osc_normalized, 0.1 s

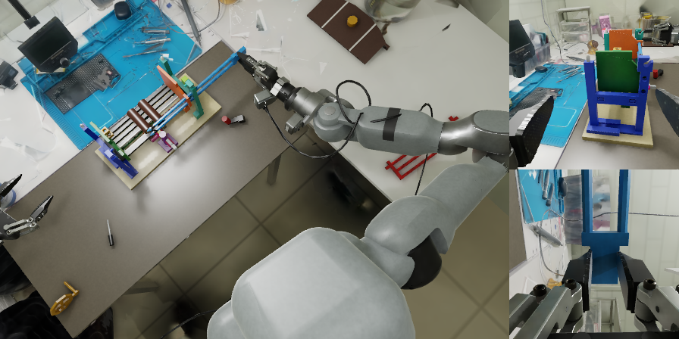R 587 -241 137, 96 28 -1, 0 1 100, 24. L 525 329 213, 40 -90 -17, -91 -41 1, 84. Camera 98 34 1074, 22 -14 -96, -55 -84 0

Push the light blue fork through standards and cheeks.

[-0.003, 0.017, 0.000, 0.000, 0.000, 0.000, 1.00, 0.000, 0.000, 0.000, 0.000, 0.000, 0.000, -0.67]
